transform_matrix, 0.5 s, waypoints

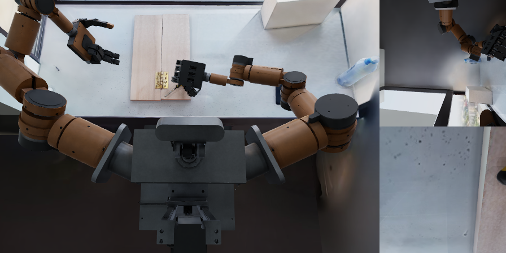R 391 36 40, 25 5 -97, -70 -68 -21, 0, tips -102 -85 137, -95 -109 138, -45 -73 88, -37 -90 43, -19 -109 35. L 503 360 258, 18 -98 10, -66 -19 -72, 151, tips -95 46 167, -180 205 118, -157 230 114, -37 91 42, -19 109 35. Camera -162 4 1267, 23 -1 -97, 0 -100 1
right matrix: 0.671 -0.699 0.247 0.391 -0.729 -0.683 0.045 0.036 0.137 -0.211 -0.968 0.040; gripper: 0.000; thumb: -0.102 -0.085 0.137; index: -0.095 -0.109 0.138; middle: -0.045 -0.073 0.088; ring: -0.037 -0.090 0.043; little: -0.019 -0.109 0.035
left matrix: -0.726 -0.665 0.175 0.503 -0.063 -0.190 -0.980 0.360 0.685 -0.722 0.096 0.258; gripper: 0.151; thumb: -0.095 0.046 0.167; index: -0.180 0.205 0.118; middle: -0.157 0.230 0.114; ring: -0.037 0.091 0.042; little: -0.019 0.109 0.035

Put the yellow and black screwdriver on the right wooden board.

right matrix: 0.671 -0.698 0.248 0.391 -0.728 -0.684 0.045 0.036 0.138 -0.211 -0.968 0.035; thumb: -0.102 -0.084 0.138; ring: -0.038 -0.091 0.042
left matrix: -0.726 -0.665 0.175 0.503 -0.063 -0.189 -0.980 0.360 0.684 -0.723 0.095 0.258; index: -0.180 0.205 0.119
